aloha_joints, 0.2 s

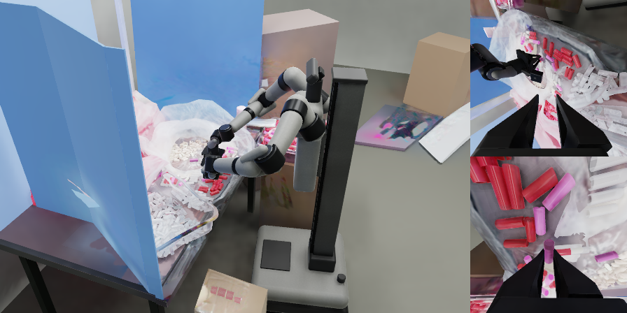R joints -36 34 -62 -104 -38 69 -76, 423 -140 40, -2 -12 -99, 98 -21 1, 14. L joints -53 63 -70 -107 -55 -34 -3, 393 81 178, 20 -73 -66, 0 67 -74, 30. Camera 78 1514 1246, 12 -82 -56, -99 -14 0
[-0.920, 1.098, -1.213, -1.866, -0.954, -0.596, -0.058, 0.33, -0.629, 0.600, -1.085, -1.812, -0.657, 1.211, -1.331, 0.16]

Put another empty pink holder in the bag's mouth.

[-0.920, 1.098, -1.213, -1.866, -0.954, -0.596, -0.058, 0.33, -0.643, 0.599, -1.082, -1.807, -0.656, 1.198, -1.347, 0.00]
